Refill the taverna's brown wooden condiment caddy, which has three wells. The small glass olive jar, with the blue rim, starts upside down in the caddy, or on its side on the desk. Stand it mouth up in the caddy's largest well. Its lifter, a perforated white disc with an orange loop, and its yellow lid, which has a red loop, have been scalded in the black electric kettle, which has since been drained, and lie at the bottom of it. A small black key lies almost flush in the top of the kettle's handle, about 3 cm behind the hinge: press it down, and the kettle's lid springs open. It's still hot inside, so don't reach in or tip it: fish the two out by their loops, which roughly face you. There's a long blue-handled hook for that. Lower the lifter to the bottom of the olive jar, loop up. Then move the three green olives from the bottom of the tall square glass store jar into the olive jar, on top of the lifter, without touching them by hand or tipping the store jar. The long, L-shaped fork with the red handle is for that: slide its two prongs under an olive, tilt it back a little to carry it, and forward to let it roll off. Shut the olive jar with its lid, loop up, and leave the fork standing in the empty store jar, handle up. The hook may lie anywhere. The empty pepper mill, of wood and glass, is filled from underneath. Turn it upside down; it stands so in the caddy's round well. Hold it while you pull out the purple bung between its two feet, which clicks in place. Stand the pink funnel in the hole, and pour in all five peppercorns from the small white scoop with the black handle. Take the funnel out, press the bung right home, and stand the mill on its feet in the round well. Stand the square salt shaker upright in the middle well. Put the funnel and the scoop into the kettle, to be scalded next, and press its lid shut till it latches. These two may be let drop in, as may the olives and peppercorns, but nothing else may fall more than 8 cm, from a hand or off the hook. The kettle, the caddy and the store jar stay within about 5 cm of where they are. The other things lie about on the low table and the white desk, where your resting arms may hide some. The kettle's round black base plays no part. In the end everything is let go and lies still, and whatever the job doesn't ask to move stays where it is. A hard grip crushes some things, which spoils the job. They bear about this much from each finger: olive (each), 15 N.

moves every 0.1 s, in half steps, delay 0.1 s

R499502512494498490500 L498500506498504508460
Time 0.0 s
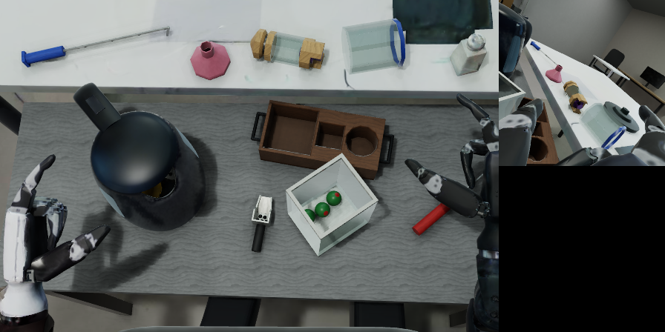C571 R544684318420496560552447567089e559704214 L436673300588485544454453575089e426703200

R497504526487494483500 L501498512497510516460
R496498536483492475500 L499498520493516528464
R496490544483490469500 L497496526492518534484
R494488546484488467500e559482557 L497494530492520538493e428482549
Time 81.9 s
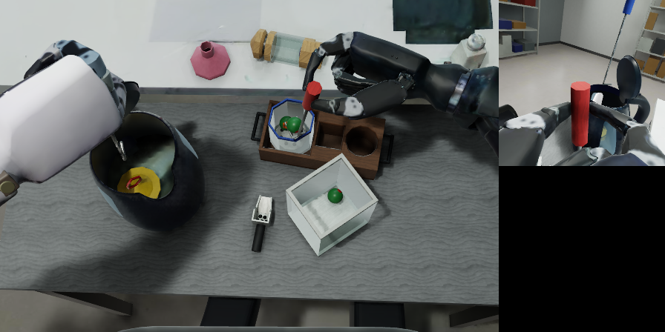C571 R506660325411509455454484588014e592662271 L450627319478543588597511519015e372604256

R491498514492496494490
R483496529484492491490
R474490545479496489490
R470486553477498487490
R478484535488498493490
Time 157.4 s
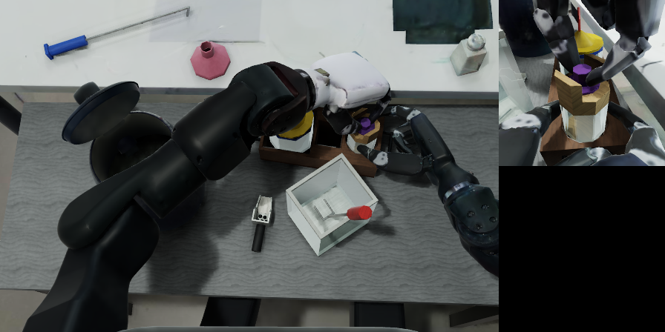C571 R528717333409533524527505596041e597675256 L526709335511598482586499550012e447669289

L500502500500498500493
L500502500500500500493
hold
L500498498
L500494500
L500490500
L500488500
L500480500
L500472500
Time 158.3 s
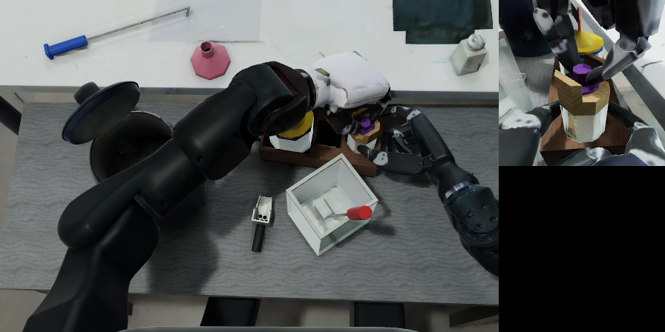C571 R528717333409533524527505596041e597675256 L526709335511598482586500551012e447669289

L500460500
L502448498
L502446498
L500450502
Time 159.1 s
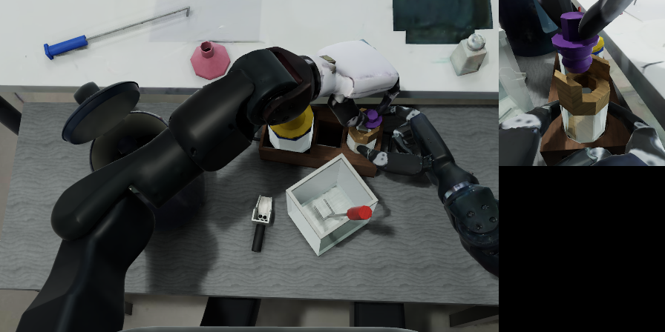C571 R527717333409533523526505596041e597675256 L527699334511598482587499549012e446665291

L494494504
L494494504
L496494504
L498496504
hold
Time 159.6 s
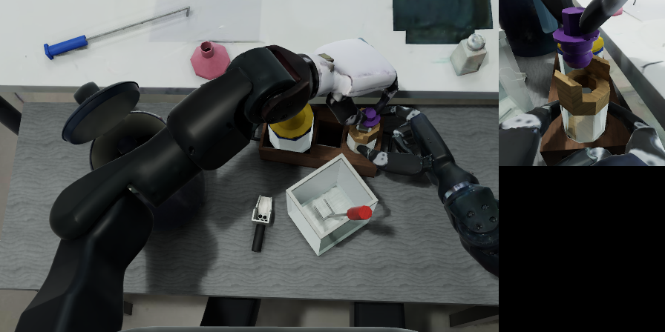C571 R527717333408533524527505596041e597675256 L527698335511598482587499549012e446665291

hold
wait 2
L491476514498494500493
L481450529496488498493
L468452552500478498493
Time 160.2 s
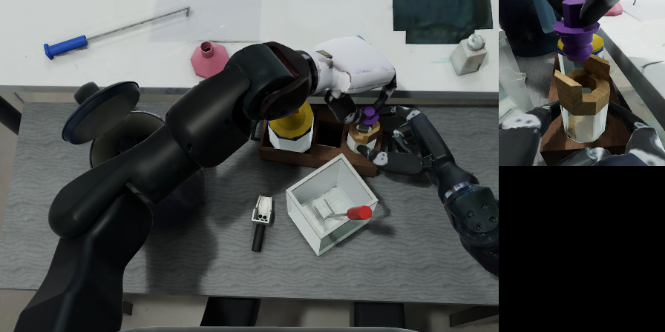C571 R527717333408533524527505596041e597675256 L526696336511597480586501551012e446664292

L459468562500474500493
L462488552500478502493
L464516548500478504493
L468536548502478504493
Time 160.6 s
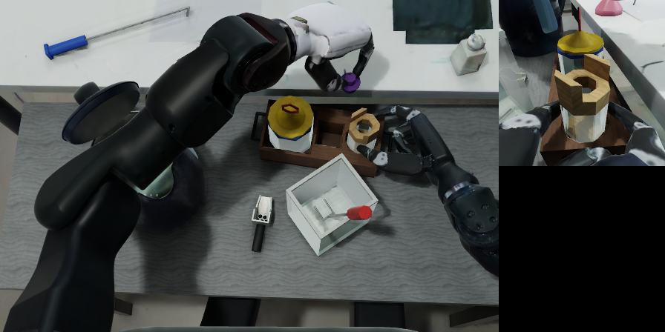C571 R527717333408533524527505596041e597675256 L519691345514597482577501564012e444660294

L468546544500478502493
L468540546496478502493
L468532548494478502493
L474522547496480502493
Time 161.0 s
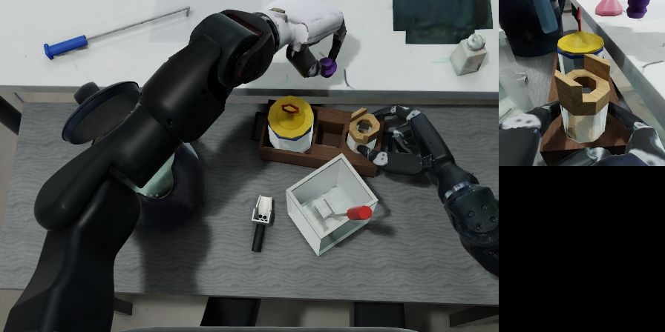C571 R527717333408533524527505596041e597675256 L511698355514598483567503575012e444660294

L489508531500488500493
L497512520500494500493
L497518518500494500493
L495522516
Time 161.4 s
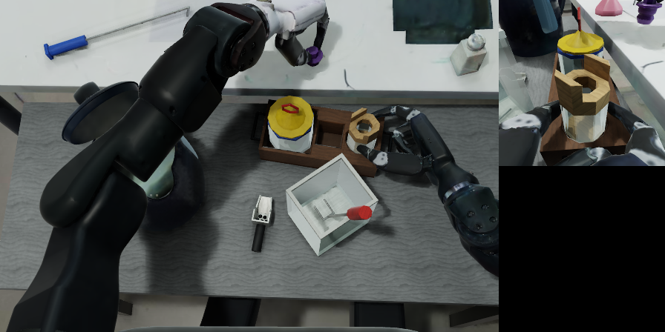C571 R527717333408533524527505596041e597675256 L508701361515597483559505580012e446659294

L500512508
L504510504
L508512502
L508516500
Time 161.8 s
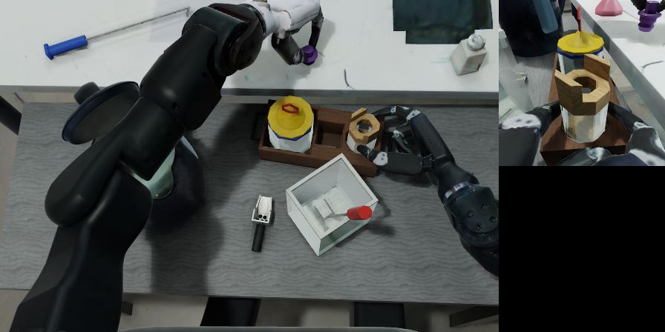C571 R527717333408533524527505596041e597675256 L506704363515597483558505581012e447659294

L506518498
L506518498
L506516498
L506512496
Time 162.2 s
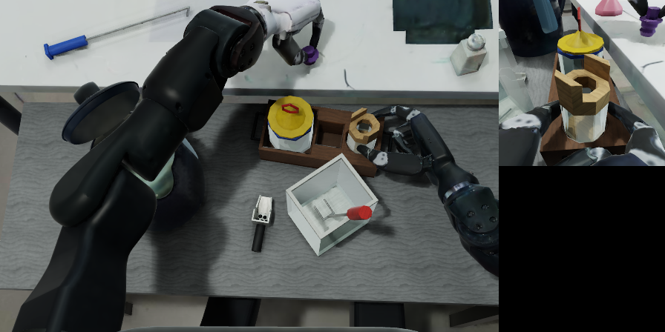C571 R527717333408533524527505596041e597675256 L507705363516597483558505581012e448659294

L506508496
L504506496
L506506496
L504506498
L504506498
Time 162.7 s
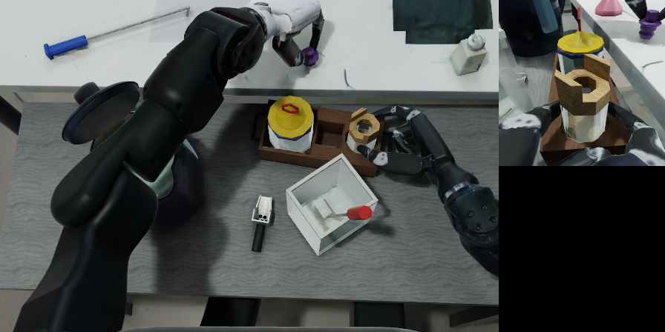C571 R527717333408533524527505596041e597675256 L507706363516597483558505581012e449659294

L504504498
L504502498
hold
hold
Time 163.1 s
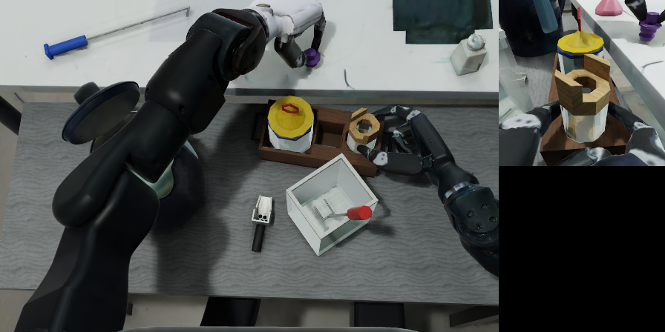C571 R527717333408533524527505596041e597675256 L507706363516597483558504581012e449660294

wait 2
L500500500500498500537
L500500500500498500537
L498502500498500500524
L498500500498500500506
hold
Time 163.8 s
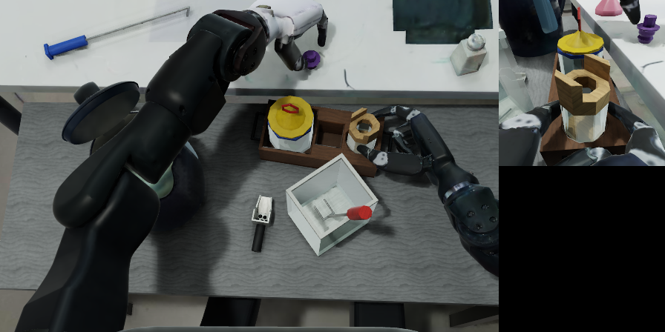C571 R527717333408533524527505596041e597675256 L507707363515597483558505581038e449660294

hold
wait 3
L498466500500498502500
L496432502502498504500
L483432513511498516500
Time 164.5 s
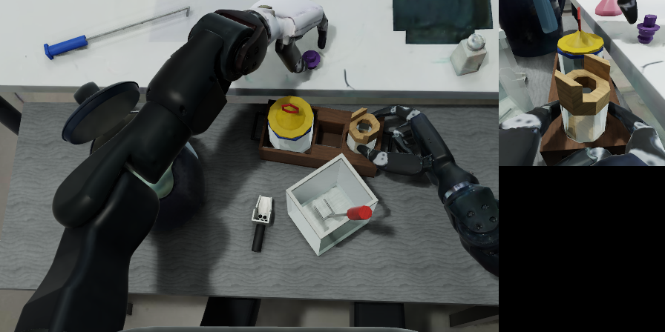C571 R527717333408533524527505596041e597675256 L508705362514597481558507581038e449659294

L459454526517496527500
L453480524518496535500
L453490520518496535500
L455492514518496535500
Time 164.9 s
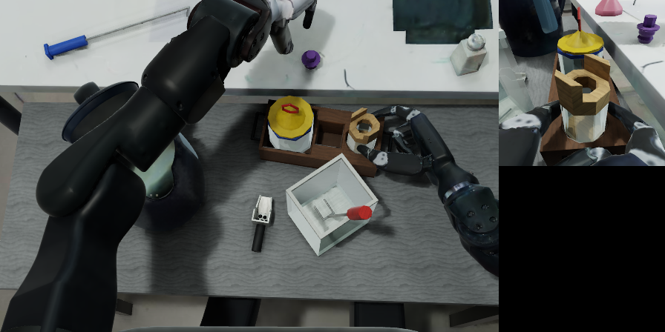C571 R527717333408533524527505596041e597675256 L501697365497600491555509583038e446655296

L457488512518496535500
L458486508518498535500e500504498
L462484506518500535500e500510496
L470488495515502531500
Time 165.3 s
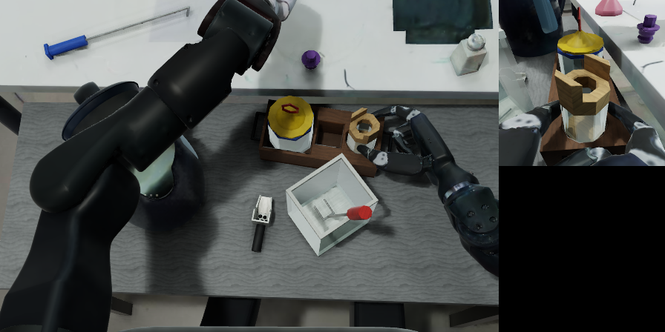C571 R527717333408533524527505596041e597675256 L491694369471596504549511586038e445653297

L467494490516502533500
L461498490518500533500
L452500492518498533500e485530487
L453508488515498529500e485542481
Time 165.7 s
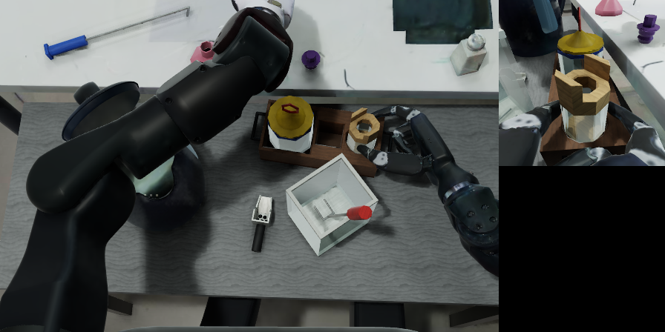C571 R527717333408533524527505596041e597675256 L485691368450585516547511587038e443655296

L465518482511498520500
L473518483509500516500
L477512489507500514500
L478508493506498510500e497534482
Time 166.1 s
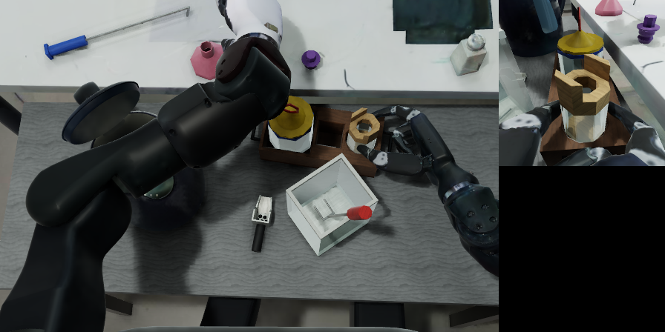C571 R527717333408533524527505596041e597675256 L479693366438575523545510589038e441660294

L480506495506498510500e503540478
L483516489502498506500
L489516488502500506500
L488510491504498508500
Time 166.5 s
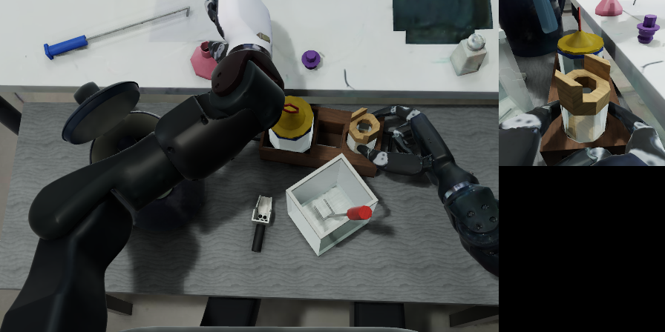C571 R527717333408533524527505596041e597675256 L474693365434570525543508590038e440665291

L488506495504498508500e505528482
L492506496e507526484
L500512494
L502506496
